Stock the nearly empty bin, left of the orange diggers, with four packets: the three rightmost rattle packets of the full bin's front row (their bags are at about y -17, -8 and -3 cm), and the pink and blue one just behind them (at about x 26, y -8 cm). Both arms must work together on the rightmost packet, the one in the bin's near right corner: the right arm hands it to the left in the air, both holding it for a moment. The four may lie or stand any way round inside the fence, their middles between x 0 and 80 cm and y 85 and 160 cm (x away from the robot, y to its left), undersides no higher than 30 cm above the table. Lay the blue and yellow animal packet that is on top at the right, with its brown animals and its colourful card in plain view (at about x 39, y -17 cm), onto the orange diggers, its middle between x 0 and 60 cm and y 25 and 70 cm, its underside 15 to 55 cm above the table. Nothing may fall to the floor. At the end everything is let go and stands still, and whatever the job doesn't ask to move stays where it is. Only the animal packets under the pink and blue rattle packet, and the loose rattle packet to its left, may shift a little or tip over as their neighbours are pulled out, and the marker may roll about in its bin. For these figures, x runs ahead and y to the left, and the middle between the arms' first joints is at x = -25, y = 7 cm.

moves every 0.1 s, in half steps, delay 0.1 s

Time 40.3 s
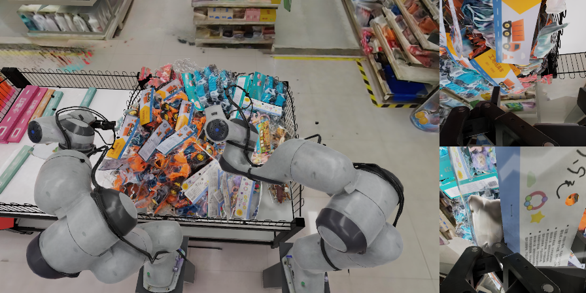C560 R499723404500581559450551430072e578635287 L381715410521572566405498533088e429634273

R427478549503460496490 L533460509522516512500
R421478550503458496490 L535460509524520513500
R430478545503462496490 L527460509522516511500
R425476548503462496490 L533460510522518511500
R421476552503458496490 L535458511524518513500
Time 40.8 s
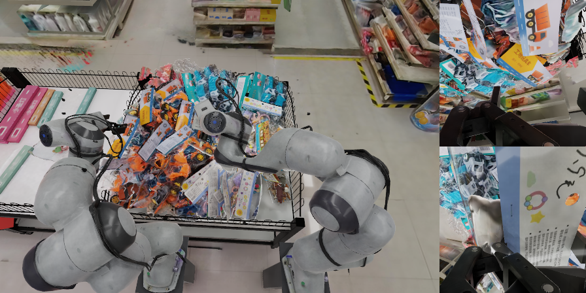C560 R486723410487581557467551421072e577638298 L394714410528569566415486550088e429635267

R430474547503462496490 L526458513522514511500
R452476537502474498490 L534458513522518511500
R474476528502486498490 L542458512524522513500
R489474516502492498490 L524458513521516508500
R496470509504494499490 L532458514523518509500
